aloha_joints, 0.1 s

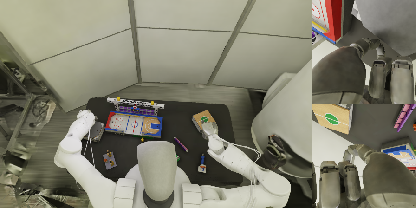R joints 145 -74 -71 124 -104 -7 -34, 465 -284 214, 50 -5 -87, -86 9 -50, 0, tips -41 -88 188, -40 -91 189, -28 -73 99, -8 -77 94, 10 -84 84. L joints 99 -55 -42 59 -35 4 -25, 544 491 70, 8 -27 -96, 45 87 -20, 0, tips -40 90 185, -42 95 185, -28 77 99, -7 79 94, 11 85 83. Camera -85 15 1320, 54 2 -84, 7 -100 2
[1.723, -0.954, -0.734, 1.023, -0.604, 0.063, -0.435, 0.00, -0.040, 0.090, 0.185, -0.042, 0.095, 0.185, -0.028, 0.077, 0.099, -0.007, 0.079, 0.094, 0.011, 0.085, 0.083, 2.532, -1.289, -1.244, 2.156, -1.820, -0.126, -0.601, 0.00, -0.041, -0.088, 0.188, -0.040, -0.091, 0.189, -0.028, -0.073, 0.099, -0.008, -0.077, 0.094, 0.010, -0.084, 0.084]

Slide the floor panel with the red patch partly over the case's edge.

[1.760, -1.025, -0.753, 1.124, -0.638, 0.031, -0.451, 0.00, -0.041, 0.090, 0.186, -0.042, 0.095, 0.185, -0.028, 0.077, 0.099, -0.007, 0.079, 0.094, 0.011, 0.085, 0.083, 2.532, -1.289, -1.244, 2.156, -1.820, -0.126, -0.601, 0.00, -0.041, -0.088, 0.188, -0.040, -0.090, 0.189, -0.028, -0.073, 0.099, -0.008, -0.077, 0.094, 0.010, -0.085, 0.084]
